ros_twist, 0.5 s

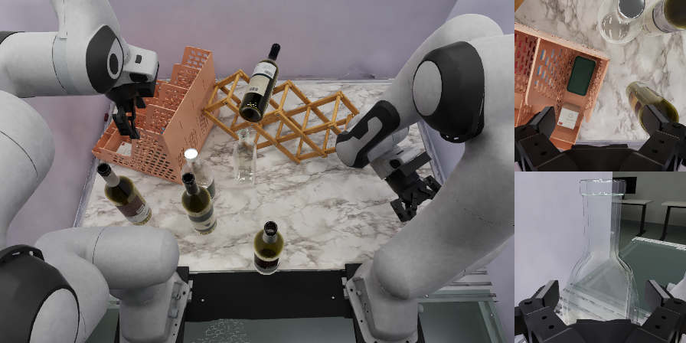R 129 -424 158, -83 -53 -20, -54 84 0, 84. L 334 310 315, 1 0 -100, -100 0 -1, 85. Camera -165 40 935, 50 -2 -87, -2 -100 1

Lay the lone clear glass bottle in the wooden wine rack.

right_twist: {linear: {x: -0.002, y: -0.001, z: -0.001}, angular: {x: 0.00, y: 0.00, z: -0.01}}
right_gripper: {position: 0.085}
left_twist: {linear: {x: 0.000, y: 0.000, z: 0.000}, angular: {x: 0.00, y: 0.00, z: 0.00}}
left_gripper: {position: 0.085}
